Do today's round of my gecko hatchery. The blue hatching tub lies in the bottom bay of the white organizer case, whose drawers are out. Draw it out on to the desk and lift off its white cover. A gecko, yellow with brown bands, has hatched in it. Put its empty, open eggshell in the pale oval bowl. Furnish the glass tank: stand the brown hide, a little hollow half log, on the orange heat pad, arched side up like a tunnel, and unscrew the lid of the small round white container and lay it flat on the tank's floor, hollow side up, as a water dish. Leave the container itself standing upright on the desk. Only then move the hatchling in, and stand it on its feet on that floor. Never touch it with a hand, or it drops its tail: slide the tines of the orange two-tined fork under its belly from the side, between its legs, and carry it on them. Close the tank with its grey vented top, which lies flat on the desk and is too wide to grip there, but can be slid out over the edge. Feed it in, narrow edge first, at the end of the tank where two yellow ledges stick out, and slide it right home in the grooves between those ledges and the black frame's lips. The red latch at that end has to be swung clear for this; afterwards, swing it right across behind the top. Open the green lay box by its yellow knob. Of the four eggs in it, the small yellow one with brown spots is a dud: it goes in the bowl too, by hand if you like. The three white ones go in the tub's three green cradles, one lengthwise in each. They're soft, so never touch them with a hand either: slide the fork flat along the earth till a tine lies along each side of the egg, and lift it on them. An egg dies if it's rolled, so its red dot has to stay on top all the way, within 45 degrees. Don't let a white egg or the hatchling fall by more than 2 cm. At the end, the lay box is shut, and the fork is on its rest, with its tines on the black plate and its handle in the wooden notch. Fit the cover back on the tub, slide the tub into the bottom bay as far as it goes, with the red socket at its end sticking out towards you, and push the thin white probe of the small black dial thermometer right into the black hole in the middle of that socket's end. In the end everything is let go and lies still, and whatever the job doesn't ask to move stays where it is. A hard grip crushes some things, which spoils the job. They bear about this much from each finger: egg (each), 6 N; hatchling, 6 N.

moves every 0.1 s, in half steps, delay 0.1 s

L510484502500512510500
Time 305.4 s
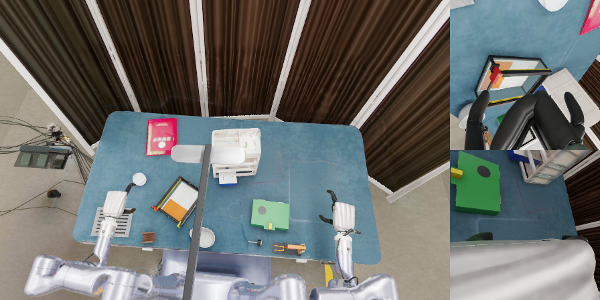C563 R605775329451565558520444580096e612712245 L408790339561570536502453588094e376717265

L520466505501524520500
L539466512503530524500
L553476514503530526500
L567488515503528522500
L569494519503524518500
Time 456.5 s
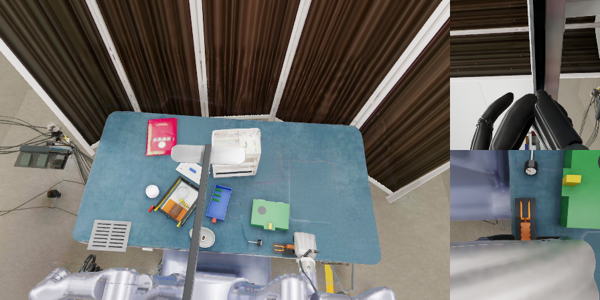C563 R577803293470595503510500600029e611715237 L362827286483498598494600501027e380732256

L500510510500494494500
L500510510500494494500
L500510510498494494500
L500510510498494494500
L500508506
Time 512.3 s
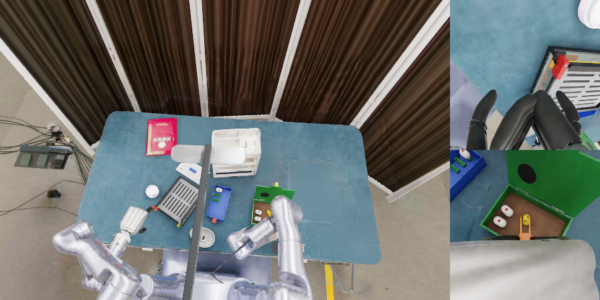C563 R562801319478582553593501537014e554719307 L422805320547588508532475591075e391726291

R502506500
hold
hold
hold
R502516496
R504532490
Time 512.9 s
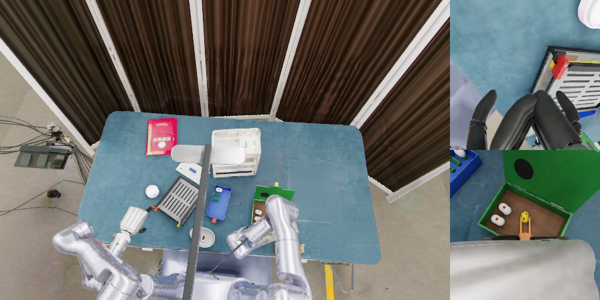C563 R563802319479582553593500536014e551718307 L422805320547588508532475591076e391726291

R502534490
R502528496
R502520500
R500516498e486502501
R496508506e486492503
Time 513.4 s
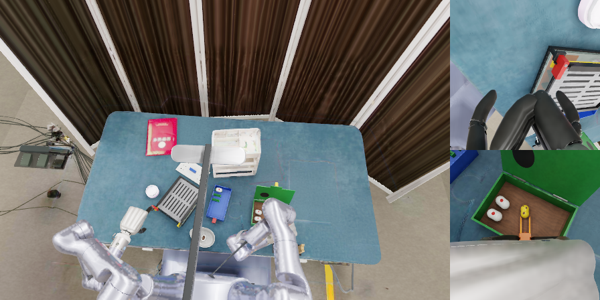C563 R563809318479582553594501535014e550722307 L422805320547588508532475591076e391726291

R493500514
R491500516
R491500518
R494500510
R494500510
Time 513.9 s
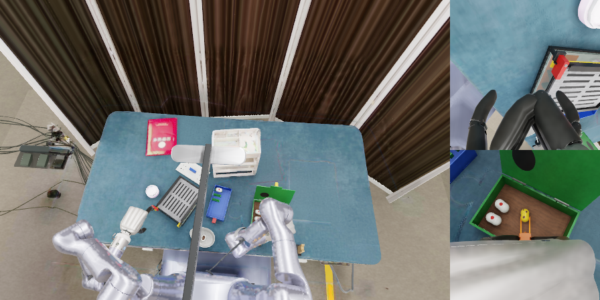C563 R562809321480582553593500535014e548721307 L422805320547588508532475591076e391726291

R495500514
R495500512
R495500512
R493500514
R493500512
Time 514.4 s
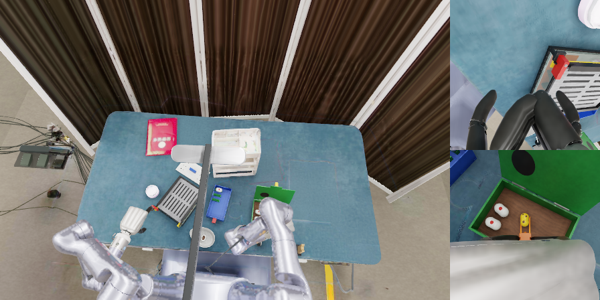C563 R561809323480583553594500535014e547720307 L422805320547588508532475591076e391726291

R496500506
hold
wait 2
R498494502
R498490500
R502474498
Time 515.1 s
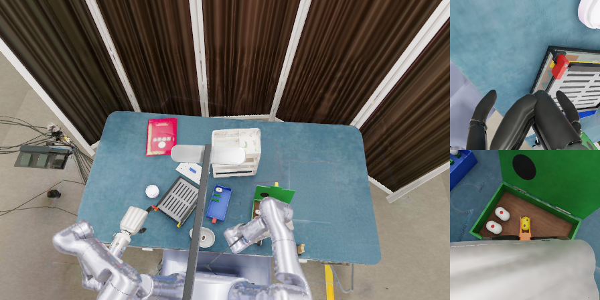C563 R560808324479582553593501536014e548718307 L422805320547588508532475591076e391726291

R506458496
R498454500502494500490
R488456505502490500490
R467462516502478500490
R447466524502468498490
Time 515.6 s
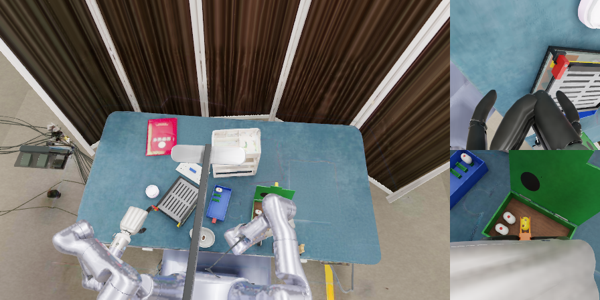C563 R557798324474582551590501544014e547712308 L422805320547588508532475591076e391726291

R461480518500478498490
R459484516500480500490
R445482517500472500490
R451486516502476502490
R451488514502476500490
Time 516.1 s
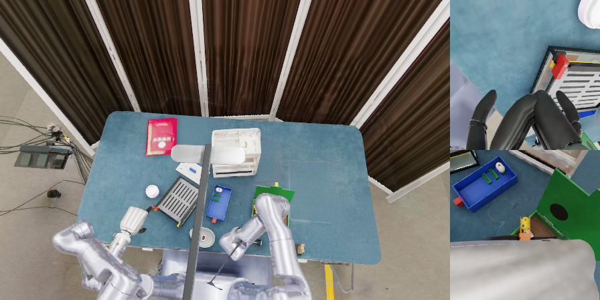C563 R544794329463582544578501563014e541707308 L422805320547588508532475591076e391726291

R441488515500472500490e466480496
R450492510500478500490
R450494510500476498490
R438492511502468498490
R454496506502476500490
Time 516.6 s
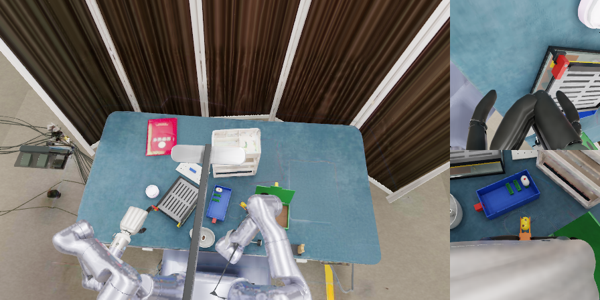C563 R529792332454582534560500580014e535704307 L422805320547588508532475591076e391726291

R456498504500476500490
R442496505500468500490
R430494505500462500490
R436496503500462500490
R440498501502464500490
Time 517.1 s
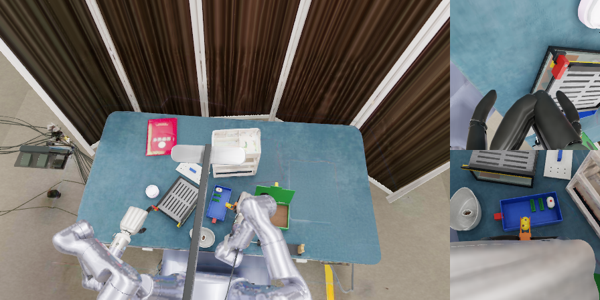C563 R514791333446582519534501594014e531701306 L422805320547588508532475591076e391726291

R446498497502464500490
R448500492500462500490e506494502
R452500492500462500490e512494503
R456500492500464500490
R459502488500464500490
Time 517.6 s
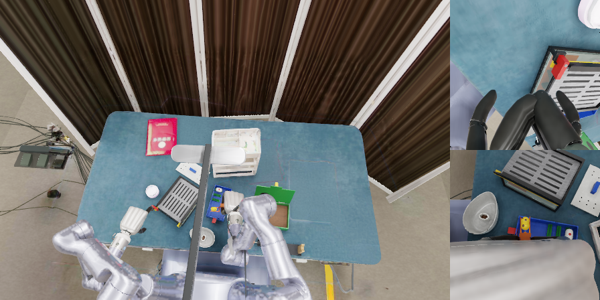C563 R501791331443582500501501600014e531699305 L422805320547588508532475591076e391726291

R461502486500464500490
R465502486500464500490
R467502486500464500490
R469504483502462500490
R471504483502462500490
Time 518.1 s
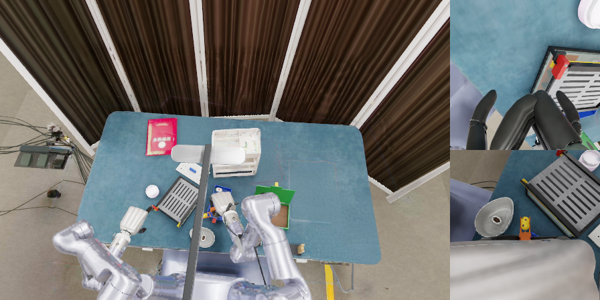C563 R491792327447582481467500594014e534696306 L422805320547588508532475591076e391726291

R475506483500464500490
R477506483500464500490
R477506481500464500490
R479508483500464500490
R483510483500464500490e532498505
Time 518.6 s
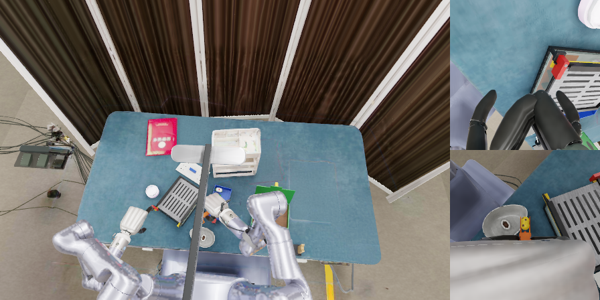C563 R483794321456582464437500577014e538694306 L422805320547588508532475591076e391726291

R487512483500464500490e534502504
R489512482500464500490
R498508490500480498490
R500510492500482498490
R498510490500476500490
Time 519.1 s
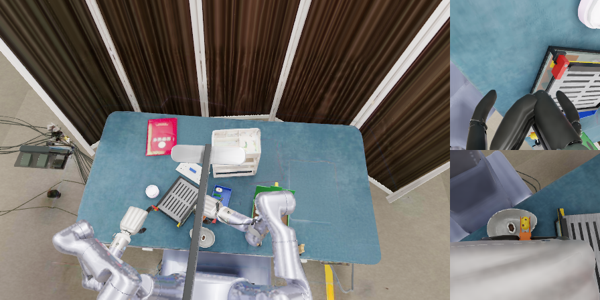C563 R481797317467582453419501558014e544694307 L422805320547588508532475591076e391726291

R500510492502476500490
R502512492500480500490
R504512492500482500490
R504514490500482500490
R502514490500482500490
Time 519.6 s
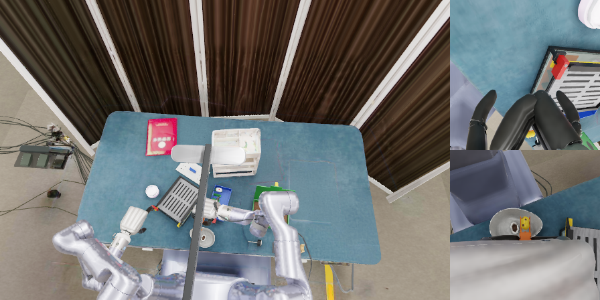C563 R480799316476582449409500542014e546696307 L422805320547588508532475591076e391726291

R504510494500488498490
R504504496
hold
hold
hold
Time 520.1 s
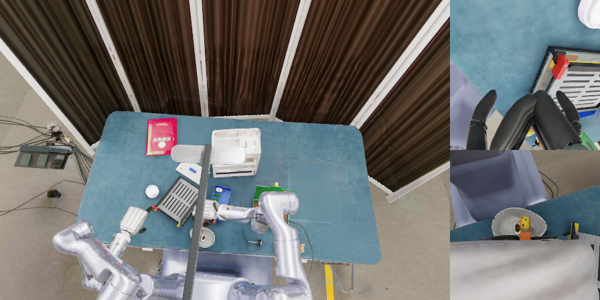C563 R481800315480583447407501537014e545697307 L422805320547588508532475591076e391726291

R492502492512490497490
R483504487524478493490
R479504481524476493490
R483504483526478493490
R487506483528480493490
R487504483530482495490
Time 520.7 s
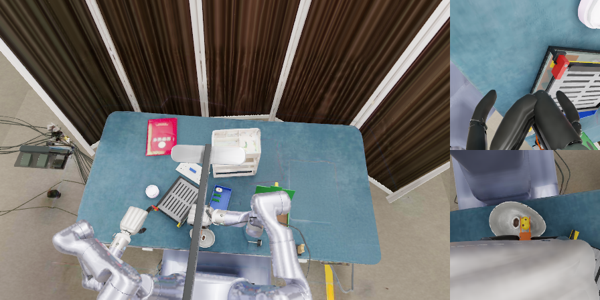C563 R477801312496595468401501517014e539696307 L422805320547588508532475591076e391726291

R491502480530486497490
R493502478530488499490
R495500476532488499490
R495500476532490499490
R497500476530490501490
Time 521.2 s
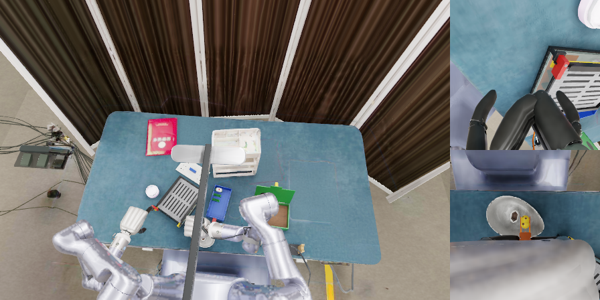C563 R476801307501600499400501503014e531699305 L422805320547588508532475591076e391726291

R499500478528492501490
R499500484518494499490
R498498496
R498494506
R500494508e510494504
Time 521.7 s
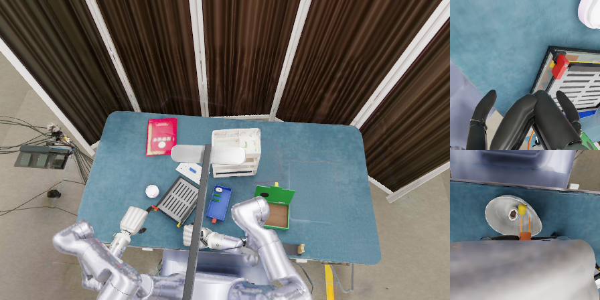C563 R475801304501599513400501498014e527704305 L422805320547588508532475591076e391726291

R500492510e512492503
R500492508
R500492508
R500496504
hold
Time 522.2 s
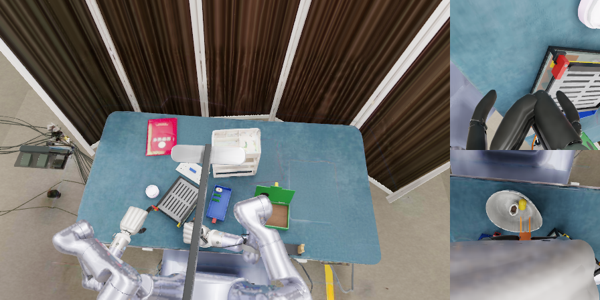C563 R475799306501599513400501498014e529701305 L422805320547588508532475591076e391726291

hold
hold
R498492506484506503490
R499484512470512503490
R501480522470512501490
R505484518468512499490
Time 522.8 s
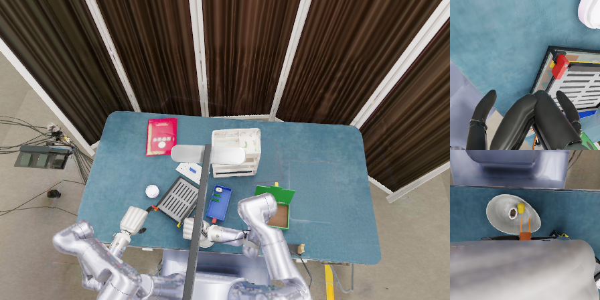C563 R475797307499600494400500505014e533696305 L422805320547588508532475591076e391726291

R509478514472514503490
R514472509476516505490
R538472508484524507490
R558474509492530508490
R544486508494522506490
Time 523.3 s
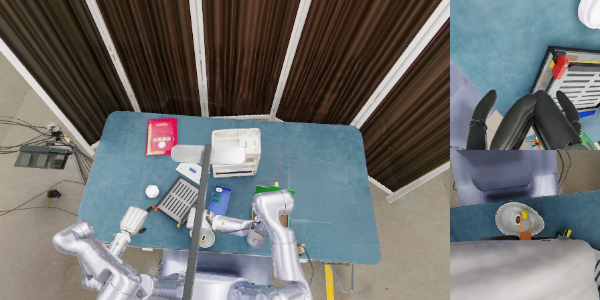C563 R483791309491597476403497524014e543689305 L422805320547588508532475591076e391726291

R547492514494522506490
R561494515494526508490
R557500513496524504490
R555502515496524506490
R563502519494528508490e564520497
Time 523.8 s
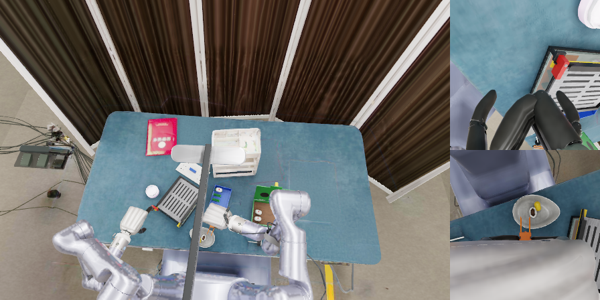C563 R495789312481595475410493543014e555691306 L422805320547588508532475591076e391726291

R559504519494526504490
R555504517494524504490
R563506521494528506490
R555508517496524504490
R551506518496524504490
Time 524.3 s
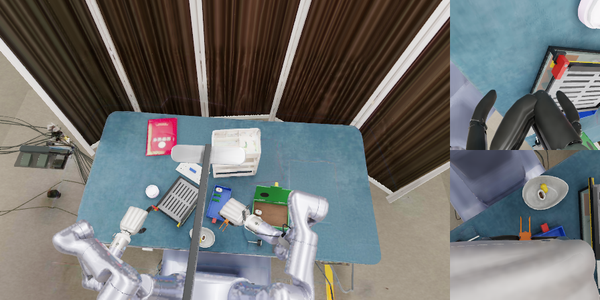C563 R510791317471593476422492563014e568695304 L422805320547588508532475591076e391726291

R561506523494530506490
R551508520496524504490
R551508518498526502490
R561508521496532504490
R547506514496522504490
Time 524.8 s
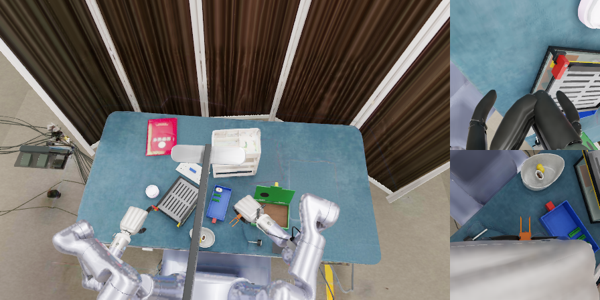C563 R524793322461590481441492580014e576698301 L422805320547588508532475591076e391726291

R547504514496524504490
R555506517496532506490
R567508521494538504490
R565508517494538506490
R561508513496538506490e533516480
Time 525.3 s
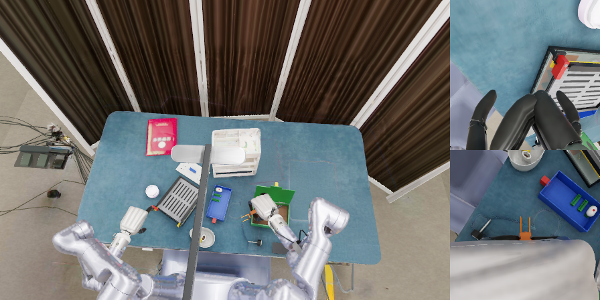C563 R538794326453587489465493593014e582701298 L422805320547588508532475591076e391726291

R558510509494538504490
R552510508494538504490
R552510508496540504490
R528508501496524504490
R524508499496522504490
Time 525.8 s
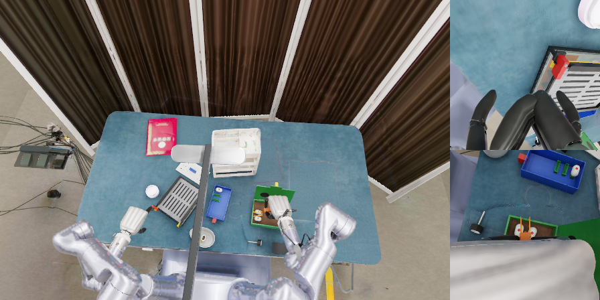C563 R551796328448585501495496600014e587705295 L422805320547588508532475591076e391726291

R528510499496528504490
R526510497498522504490
R518510497498520504490
R518510497498522502490
R514510495496522502490
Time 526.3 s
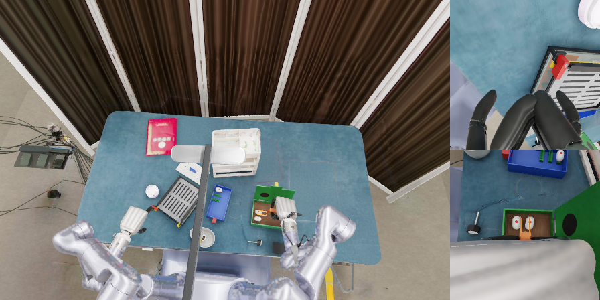C563 R556798329446584511516498599014e588709294 L422805320547588508532475591076e391726291

R512508495496516502490
R510510496498516502490
R510512496498520504490
R510514494498520504490
R510510496498518502490
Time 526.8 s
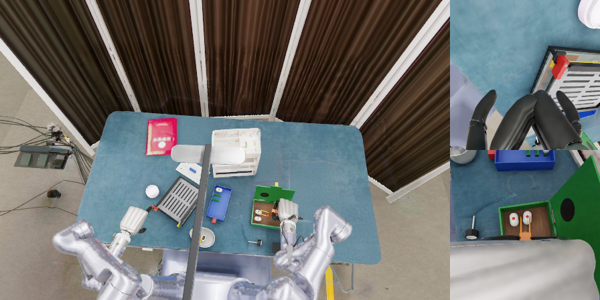C563 R559800328446583518531500595014e588713295 L422805320547588508532475591076e391726291

R504506496498510500490
hold
hold
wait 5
R508518500500498502490
R514534499
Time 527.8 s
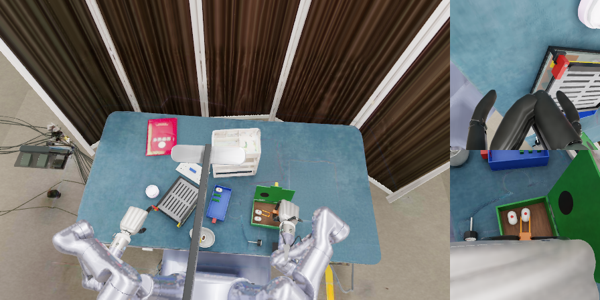C563 R560802328446582520535500594014e587717294 L422805320547588508532475591076e391726291

R512536495
R502528496
R500520498
R500514498
R492506502
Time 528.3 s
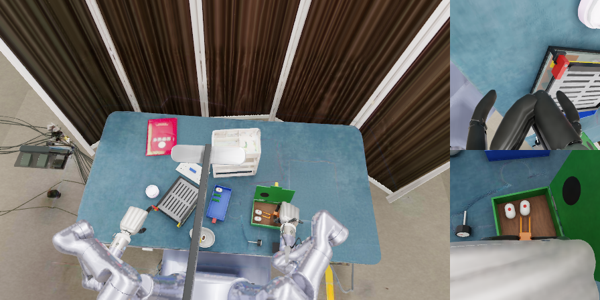C563 R561808327446582519535501594014e588720293 L422805320547588508532475591076e391726291

R486502507
R484498509
R484498509
R484500507
R484500507
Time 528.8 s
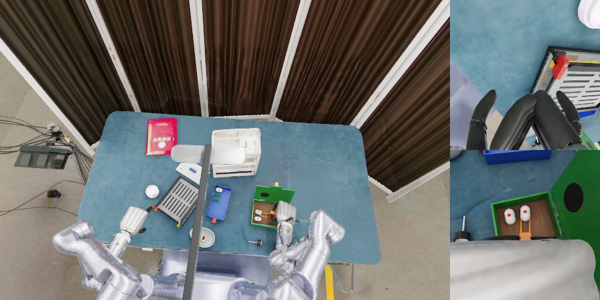C563 R557809329446582519535501594014e586722295 L422805320547588508532475591076e391726291

R486500507
R486498507
R490498506
R490500506
R488500507
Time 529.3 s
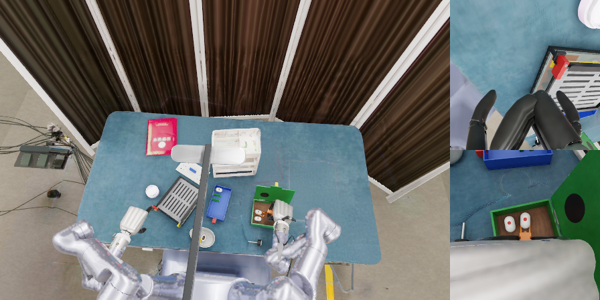C563 R554809330446582519535501594014e583723296 L422805320547588508532475591076e391726291

R490500504
R496498502
hold
hold
hold
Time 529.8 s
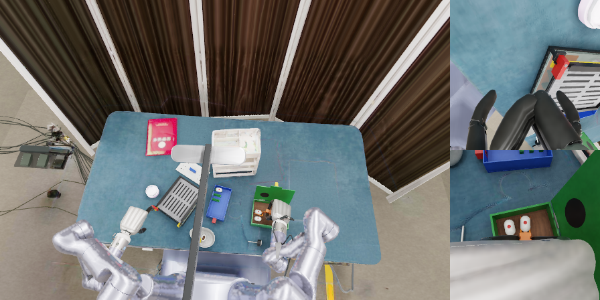C563 R553809330446582519535501594014e583722296 L422805320547588508532475591076e391726291

hold
R500494502
R500490502
R506472502
R510458500
R496456506
R482462511
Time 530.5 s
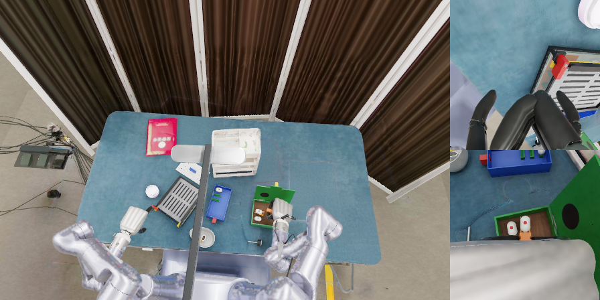C563 R553802330446582519535501594014e582719298 L422805320547588508532475591076e391726291

R457476520
R443488527
R447496520
R451498520
R443502525
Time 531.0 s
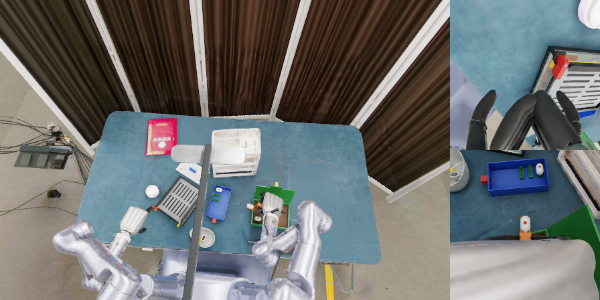C563 R541798335447582519535501594014e574718302 L422805320547588508532475591076e391726291

R447500520
R449502518498498500490
R441504523
R445504519
R447502520500496502490
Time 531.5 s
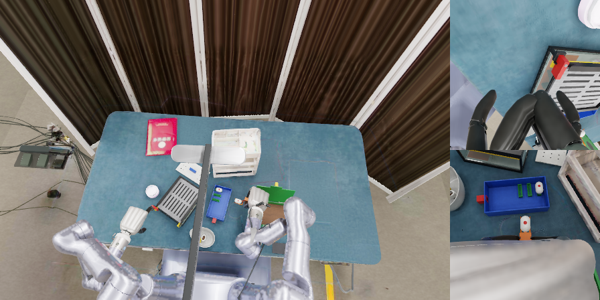C563 R526799341446582518534501594014e563720305 L422805320547588508532475591076e391726291

R441500527500494500490
R449498522500494502490
R457512522500494502490
R459520526
R457520520498494500490
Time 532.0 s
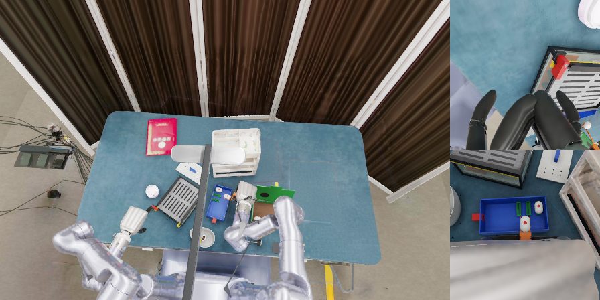C563 R514801348446582516530501595014e556721307 L422805320547588508532475591076e391726291

R473514513
R482514511e494516496
R484518509e494520496
R486518507500498502490
R490514506
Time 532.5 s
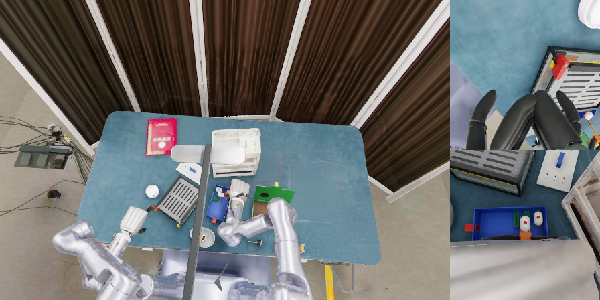C563 R509805351445582514527502596014e552724306 L422805320547588508532475591076e391726291

R492512506
R492514504
R490512504
R490512504500496500490
R494506504
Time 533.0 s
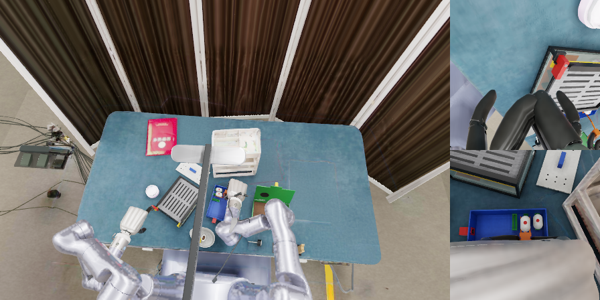C563 R507808352445582513526502596014e550726306 L422805320547588508532475591076e391726291

hold
hold
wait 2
R496506502
R490510504
R490514500
